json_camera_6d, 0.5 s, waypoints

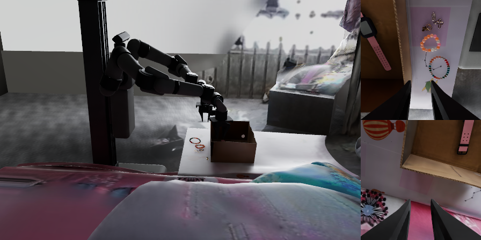R 192 78 1715, -1 94 35, 98 -7 20, 27. L 136 -2 1928, 0 94 34, -100 -3 9, 26. Camera 819, 0 -94 -34
{"right": {"position": [0.192, 0.078, 1.715], "rotation": [-0.216, -0.341, 0.915, 0.976, -0.069, 0.205], "gripper": 0.027}, "left": {"position": [0.136, -0.002, 1.928], "rotation": [-0.100, 0.334, -0.937, -0.995, -0.033, 0.094], "gripper": 0.026}}

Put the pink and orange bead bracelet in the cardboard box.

{"right": {"position": [0.067, 0.110, 1.702], "rotation": [-0.711, -0.246, 0.659, 0.703, -0.242, 0.669], "gripper": 0.027}, "left": {"position": [0.086, 0.086, 1.951], "rotation": [-0.106, 0.335, -0.936, -0.994, -0.035, 0.100], "gripper": 0.025}}
